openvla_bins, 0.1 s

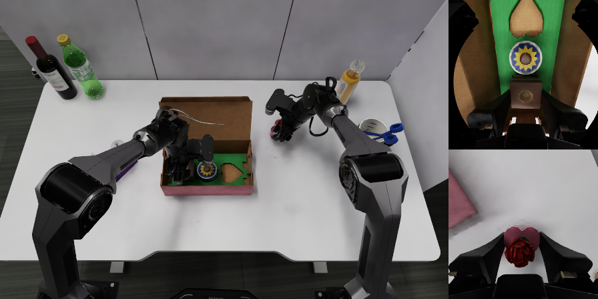R 171 -64 940, -27 29 92, 51 -76 39, 60. L -117 51 874, 0 45 89, 0 89 -45, 56. Camera 853, 0 -45 -89

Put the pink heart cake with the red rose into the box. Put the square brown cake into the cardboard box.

128 128 128 128 128 128 144 128 129 130 128 128 128 133
